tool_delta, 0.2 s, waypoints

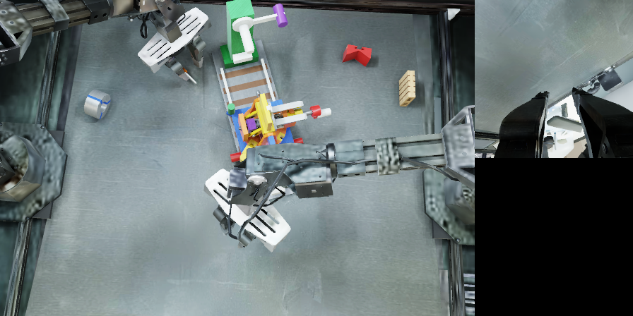R 0 818 64, -11 93 -34, 71 -17 -68, 23. L -92 904 420, 19 96 -18, -73 2 -68, 27. Camera 948, 1 97 25, 100 -1 0

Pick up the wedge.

R500500500500499501501 L498507513499500499499
